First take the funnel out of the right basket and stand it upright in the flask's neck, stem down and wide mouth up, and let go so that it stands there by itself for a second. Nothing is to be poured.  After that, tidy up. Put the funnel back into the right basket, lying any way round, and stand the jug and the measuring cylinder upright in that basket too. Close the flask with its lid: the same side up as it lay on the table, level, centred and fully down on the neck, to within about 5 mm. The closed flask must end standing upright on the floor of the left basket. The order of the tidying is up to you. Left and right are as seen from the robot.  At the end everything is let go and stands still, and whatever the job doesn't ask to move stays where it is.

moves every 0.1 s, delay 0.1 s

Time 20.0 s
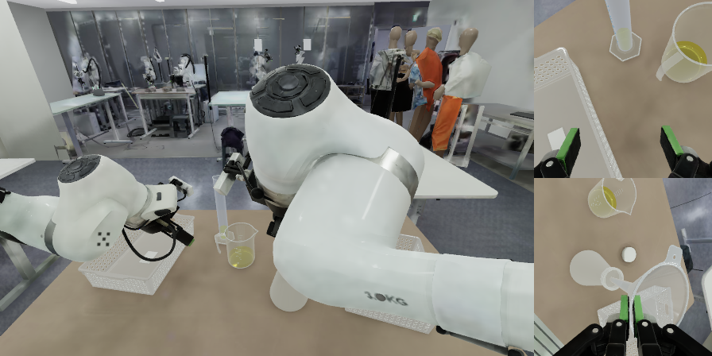C526 R509580359505581559539444573004e590515238 L438616392521584550583511446084e386510267

R499516501
R499516500
R499521500499500499497
R499513502
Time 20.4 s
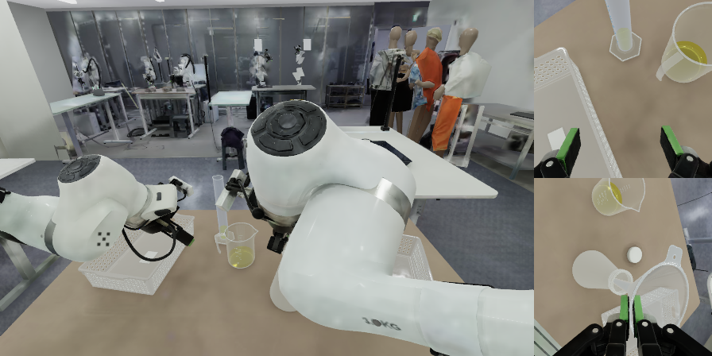C526 R509587359505581559539444573004e589514239 L438616392521584550583511446084e386510267

R499507502
R499508501
R499511500
R499509501
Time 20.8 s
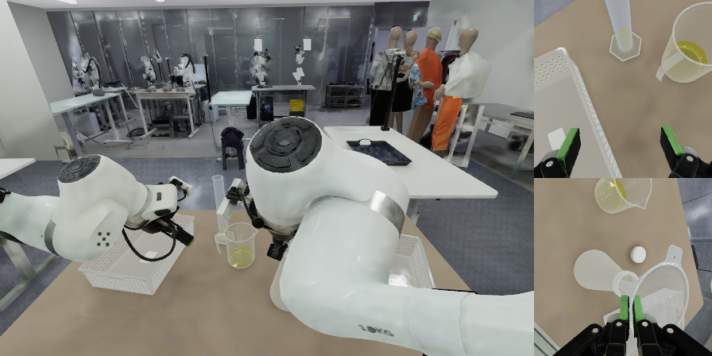C526 R509591360506581558538444574004e588514240 L438616392521584550583511446084e386510267

R499507501
R499507501
R499508501
R499506501
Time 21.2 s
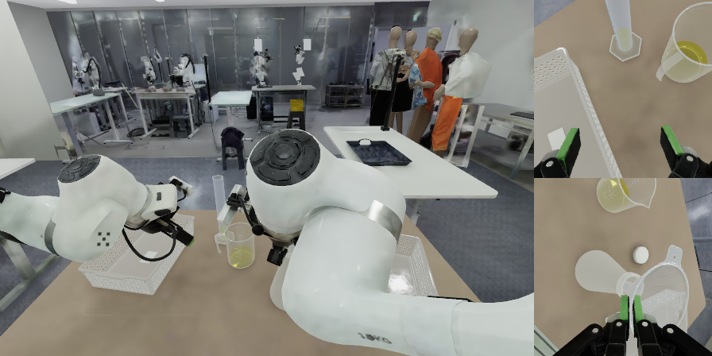C526 R509593360506581558538444574004e587514240 L438616392521584550583511446084e386510267

R499503501
hold
hold
hold
R499500500500500500540
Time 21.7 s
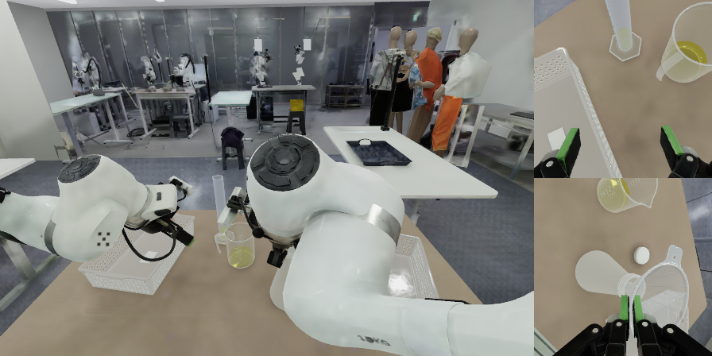C526 R509594360506581558539444574004e587514241 L438616392521584550583511446084e386510267

R500500500500500500540
R500500500500500500538
R500500500500500500528
R500500500500500500519
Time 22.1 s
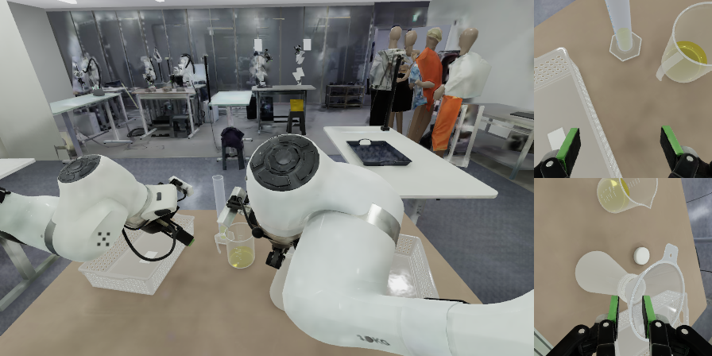C526 R509594360506581558539444574034e587514241 L438616392521584550583511446084e386510267

R500500500500500500510
hold
hold
hold
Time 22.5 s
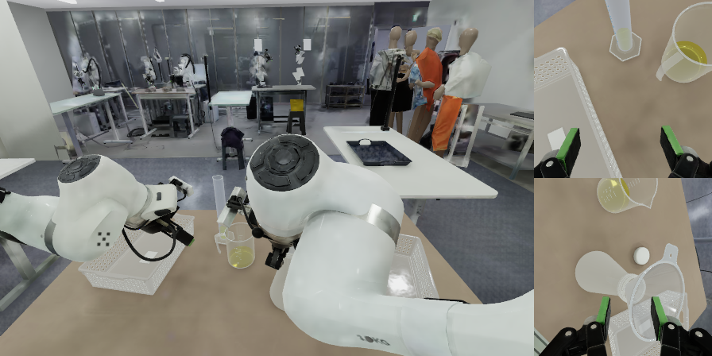C526 R509594360506581558539444574044e587514241 L438616392521584550583511446084e386510267

hold
hold
hold
hold
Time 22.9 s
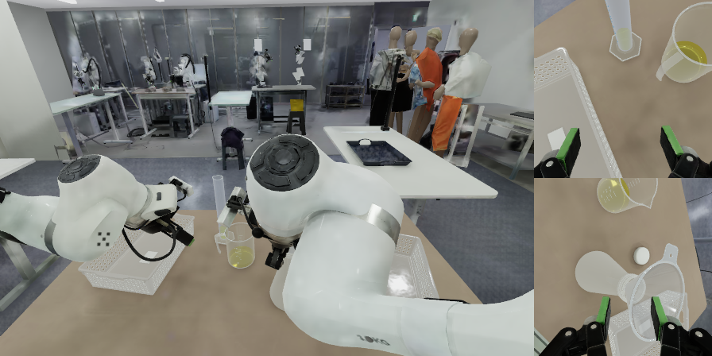C526 R509594360506581558539444574044e587514241 L438616392521584550583511446084e386510267

hold
hold
hold
hold
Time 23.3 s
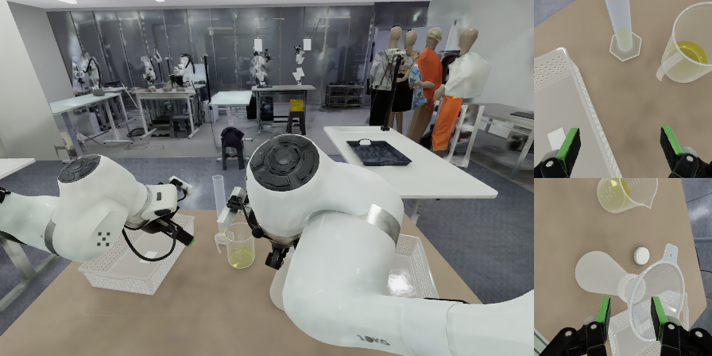C526 R509594360506581558539444574044e587514241 L438616392521584550583511446084e386510267

hold
hold
R500500500500500500460
R500500500500500500460
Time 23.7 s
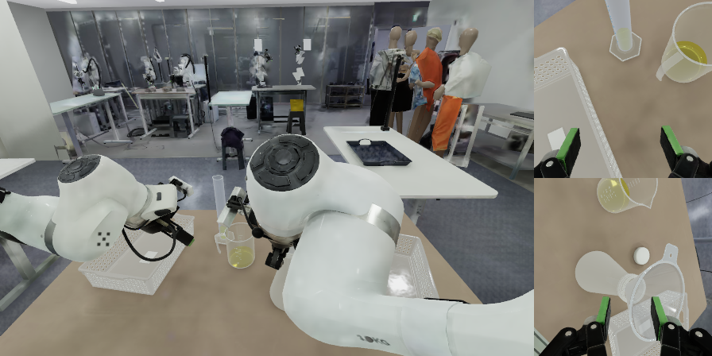C526 R509594360506581558539444574041e587514241 L438616392521584550583511446084e386510267

R500500500500500500460
R500500500500500500469
R500500500500500500479
R500500500500500500489
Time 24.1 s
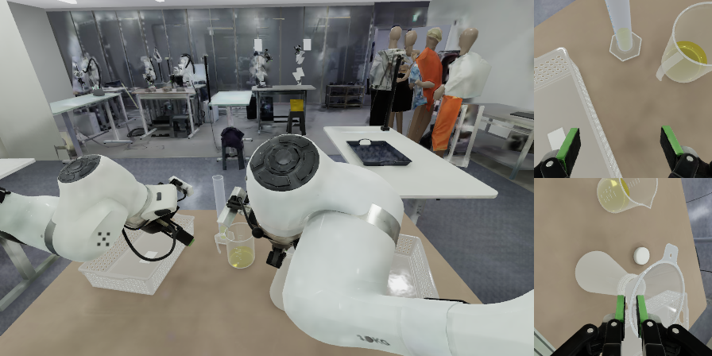C526 R509594360506581558539444574004e587514241 L438616392521584550583511446084e386510267

hold
hold
R500486500
R500473500
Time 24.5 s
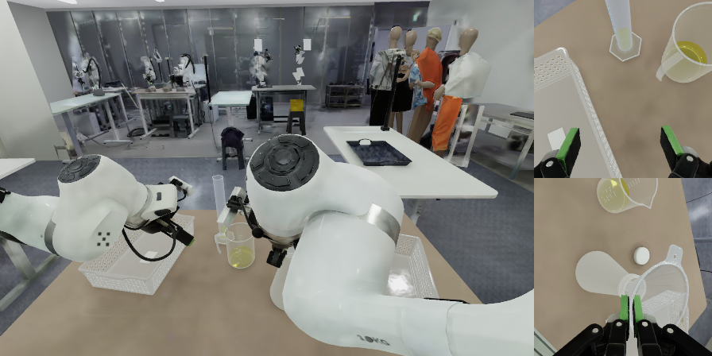C526 R508591361505581559539444573004e588514240 L438616392521584550583511446084e386510267

R501454499
R501448497
R501444497
R501445498
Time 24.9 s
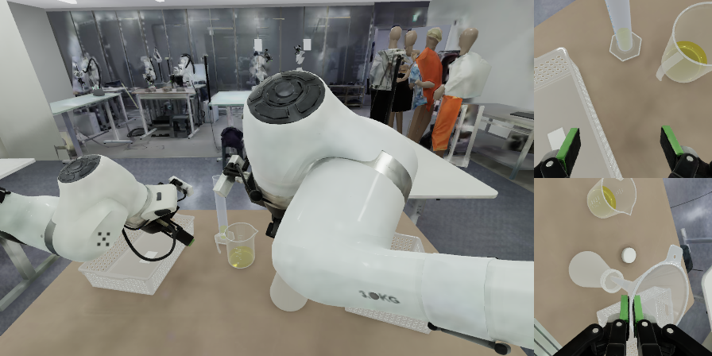C526 R508572360506580559539444573004e590514239 L438616392521584550583511446084e386510267

R511463502494499501497
R521481506490499502497
R528504510488498502497
R525514509488498502497
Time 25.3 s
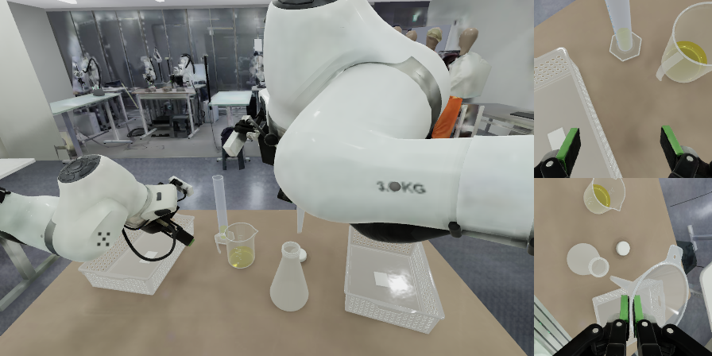C526 R517564364504588548539455580004e593513241 L438616392521584550583511446084e386510267

R524520507488498502497
R525517509488498502497
R524517509488498502497
R524517509488498503497
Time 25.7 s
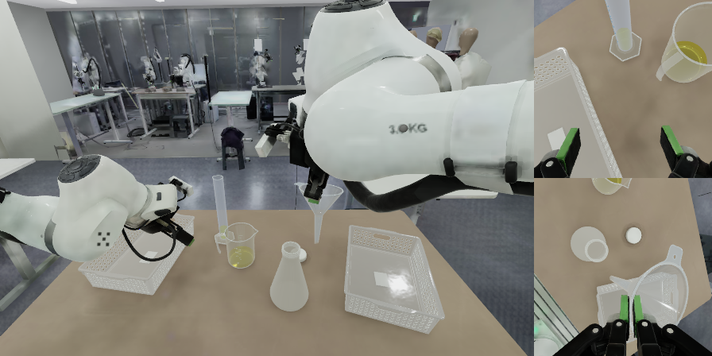C526 R527571367501594534539468586004e594512245 L438616392521584550583511446084e386510267

R524517509488498503497
R525516508488497503497
R523516508488497502497
R523516509489498502497
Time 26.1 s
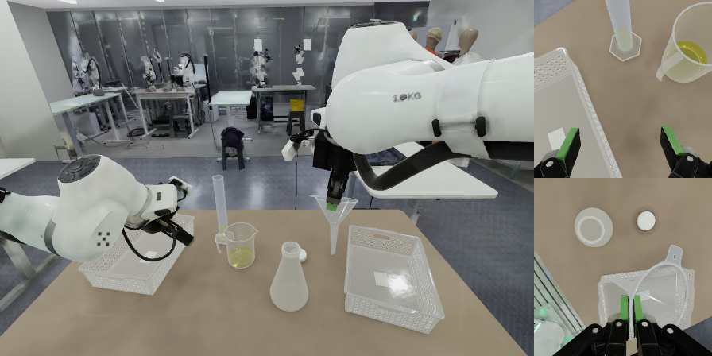C526 R538579371497598518537484591004e595510252 L438616392521584550583511446084e386510267

R524516510489499503497
R525515510488498503497
R525515510488498503497
R524515510488498502497
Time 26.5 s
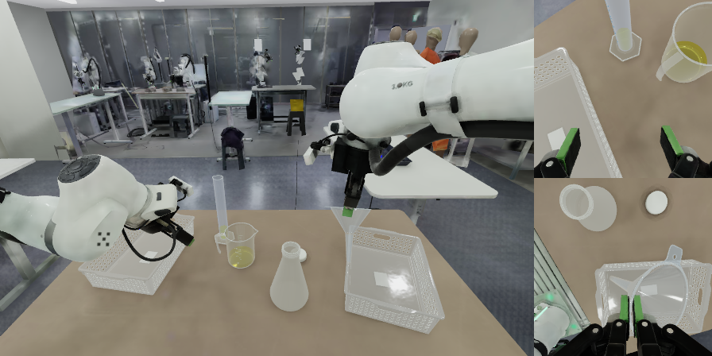C526 R549586375495600501536501593004e593509262 L438616392521584550583511446084e386510267

R524516510489498503497
R524515510488498503497
R524514511488498503497
R524515510488498503497
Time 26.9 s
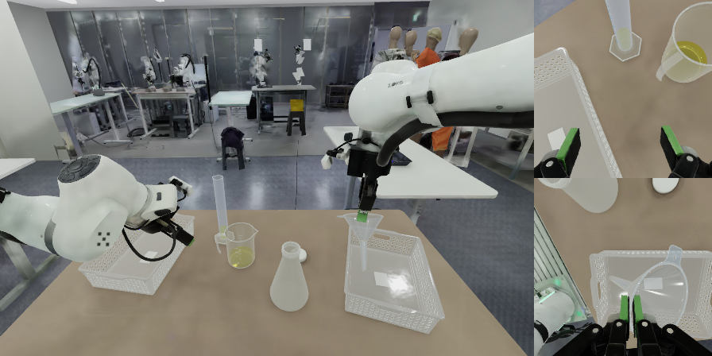C526 R560594379492598484534518592004e591509274 L438616392521584550583511446084e386510267

R524515511489498503497
R524515510489498503497
R523514510489498503497
R523515511488498503497
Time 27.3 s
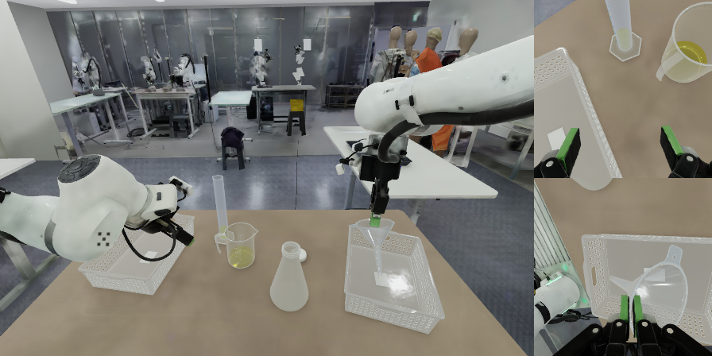C526 R571601383490594468532534589004e589512289 L438616392521584550583511446084e386510267

R524515511489499503497
R523515512489499503497
R522516511489498503497
R522516510489498503497
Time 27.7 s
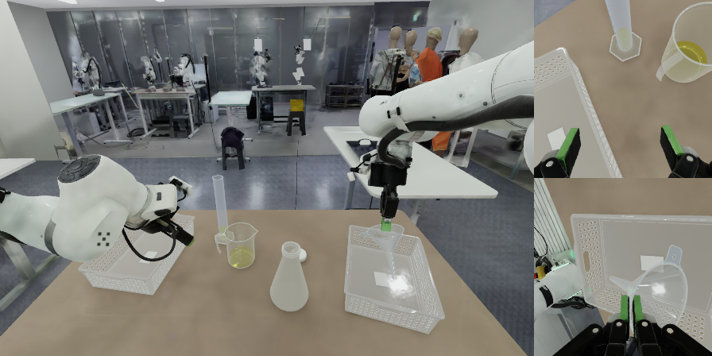C526 R582609387488587452529549582004e588517304 L438616392521584550583511446084e386510267

R512509507494499502497
R510506506495499502497
R509505504495499502497
R514511506493499502497
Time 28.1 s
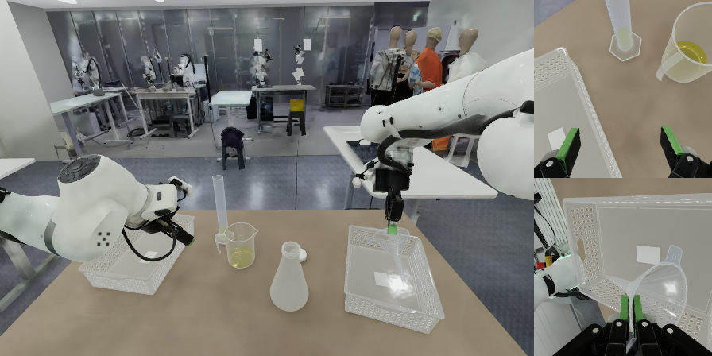C526 R588613389487582444527557577004e588523314 L438616392521584550583511446084e386510267

R509510506496499502497
R502503504498499502497
R500501502
R503506501498500502497
